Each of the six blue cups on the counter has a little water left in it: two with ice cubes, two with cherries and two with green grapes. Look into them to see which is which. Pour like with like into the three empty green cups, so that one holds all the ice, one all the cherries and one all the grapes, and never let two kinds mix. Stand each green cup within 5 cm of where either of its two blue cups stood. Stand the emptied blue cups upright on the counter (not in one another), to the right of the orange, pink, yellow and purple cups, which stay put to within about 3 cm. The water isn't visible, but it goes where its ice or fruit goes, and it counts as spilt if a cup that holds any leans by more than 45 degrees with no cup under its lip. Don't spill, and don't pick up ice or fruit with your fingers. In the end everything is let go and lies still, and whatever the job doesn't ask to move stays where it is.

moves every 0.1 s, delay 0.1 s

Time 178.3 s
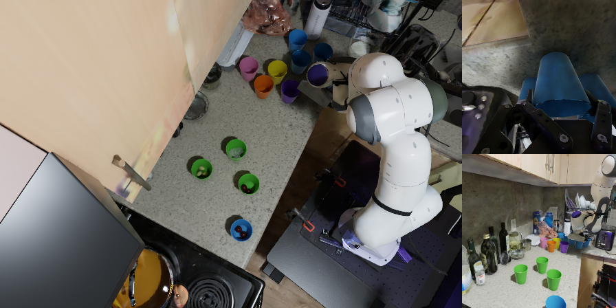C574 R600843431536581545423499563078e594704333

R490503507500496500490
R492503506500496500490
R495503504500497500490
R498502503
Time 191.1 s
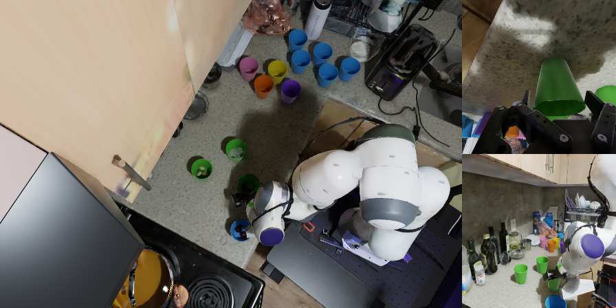C574 R515843316486580558403500477087e579689290

R492510510
R494510505
R495510502498501500460
R495510501498501500460
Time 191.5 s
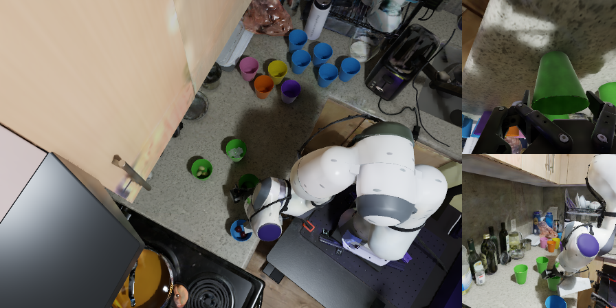C574 R514843318486580558403499477084e578690291

R495510501498501500460
R496510501498501500460
R496510501498501500460
R498510500498501500460
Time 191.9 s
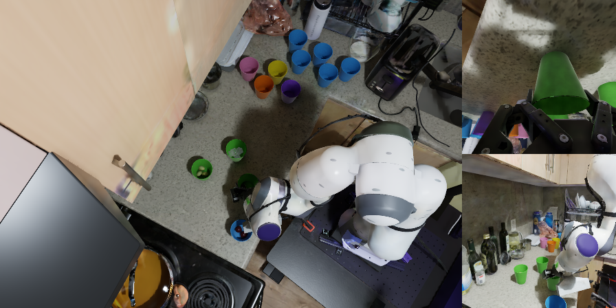C574 R513843319486580558403499477078e578690291

R499510500
R499510499
R500510499
R500510499
R500501499
R500493499
R501478499
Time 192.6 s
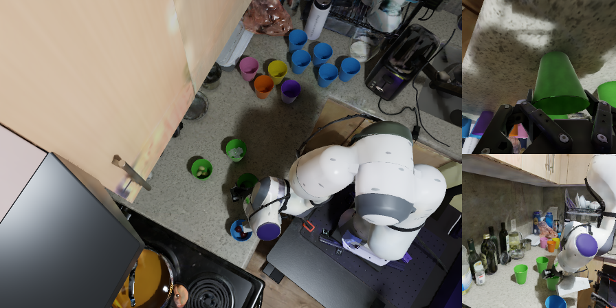C574 R513843319485580558403499477078e579690291

R502464498
R503446499
R506434499
R510432499
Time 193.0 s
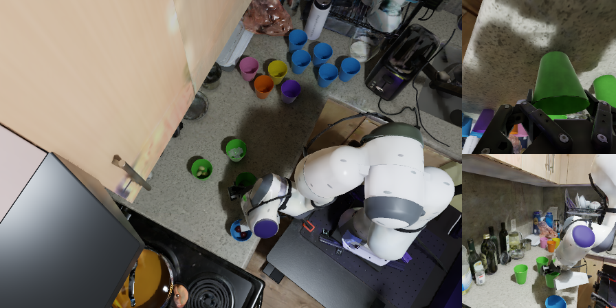C574 R510834319486582556402499478078e586687288

R513436499
R514455499
R514473498
R513487497
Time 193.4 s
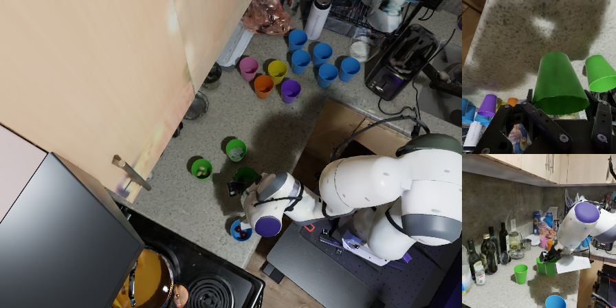C574 R511819319485581557403498478078e599682281

R511496496
R509498496
R507498497
R505496498
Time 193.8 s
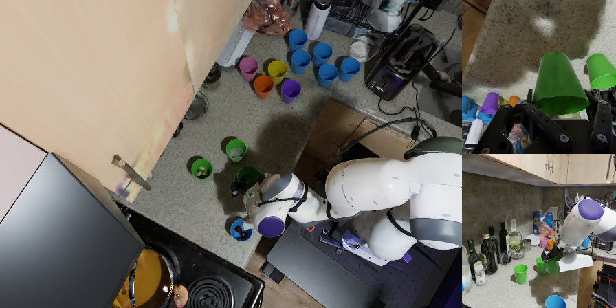C574 R513819319486581557402499478078e602682280

R503496499
R502496500
R501498501
hold
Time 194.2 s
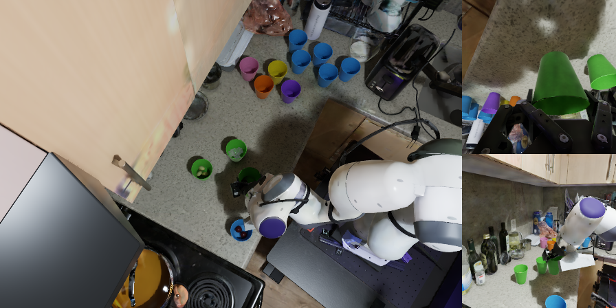C574 R513818318486581557403499478078e603682279

hold
hold
hold
hold
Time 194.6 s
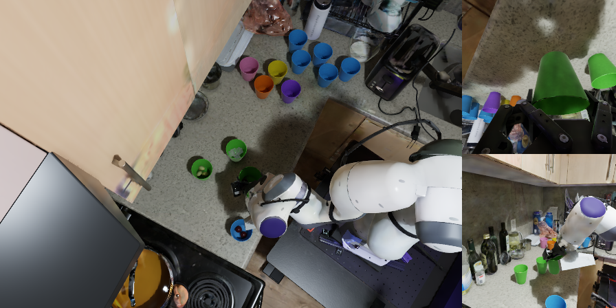C574 R514818318486581557402499478078e603681279

hold
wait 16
R494496498
R488491495
R475491489
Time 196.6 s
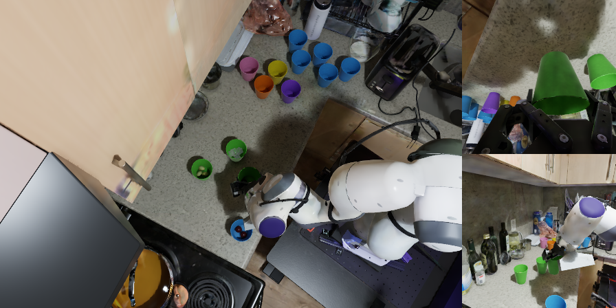C574 R512817318486581556403498478078e602682279

R465493484
R462496482
R459500481
R457502480501501497490
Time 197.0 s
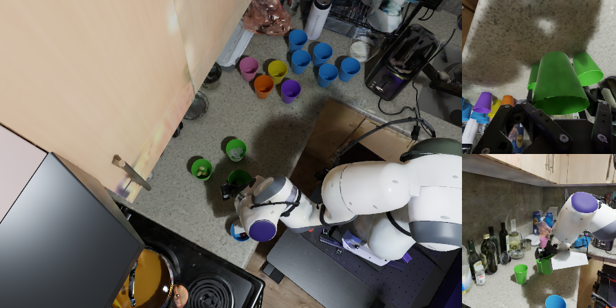C574 R501814314483581556403496477078e598683280

R457503481501501497490
R456504480501501497490
R456504480501501497490
R458504481501501497490
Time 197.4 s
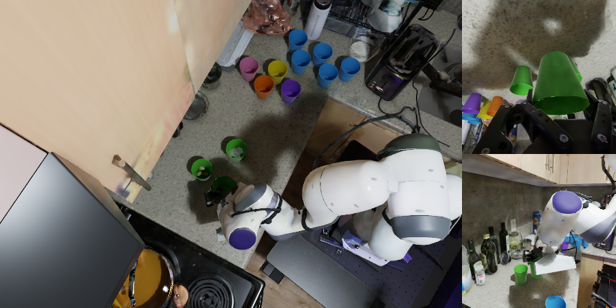C574 R488814308483582555403496477078e588685283

R464511483501501497490
R471517485502501497490
R482529490502502497490
R490538494502502497490
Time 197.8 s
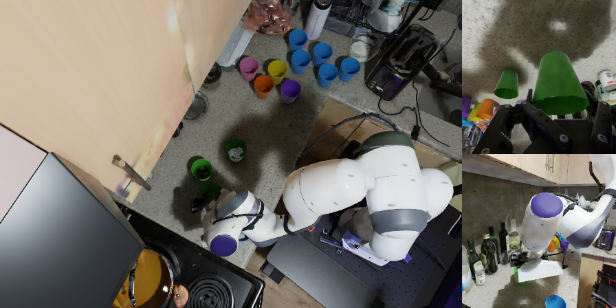C574 R479818304485583554403497476078e578690286

R495543498503502499490
R497543500504502500490
R498534501504501500490
R498528500503501501490
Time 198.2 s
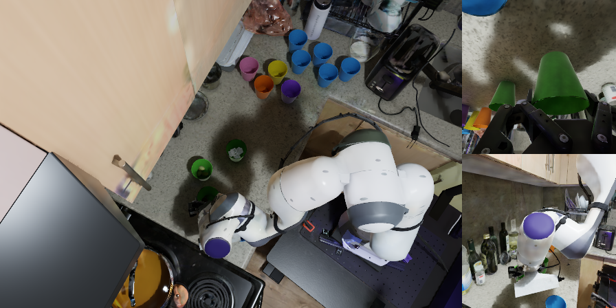C574 R478831303487583554403499477078e570695289

R497522500503501501490
R497517500503501502490
R497515500503500502490
R497513500503500502490
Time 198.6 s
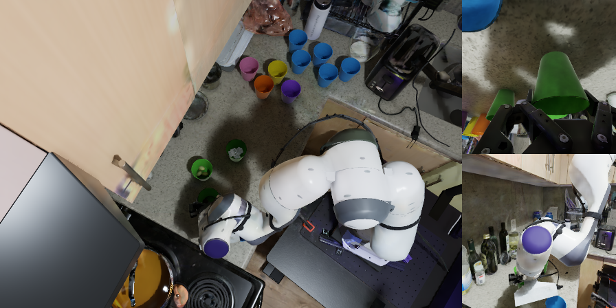C574 R478837303488583554403500478078e565698290

R498511499503500502490
R498510499503500502490
R498510499503500502490
R498510499503500502490
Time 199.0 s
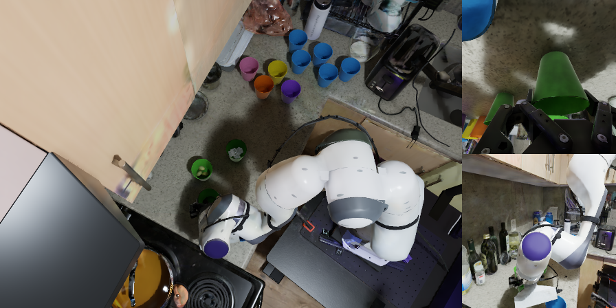C574 R478840303488583555403500478078e563700291

R498508499503500502490
R498505499503500502490
R498502499503500502490
R499500499503500502490
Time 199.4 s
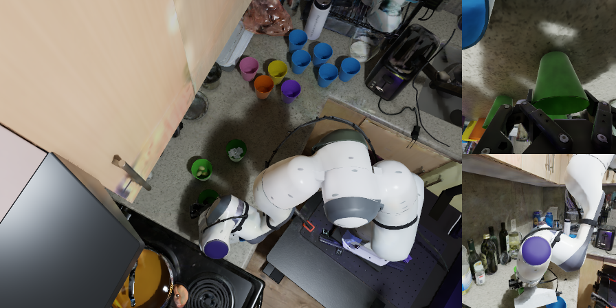C574 R478842303488583555403500478078e561701291

R499499500503500502490
hold
hold
hold
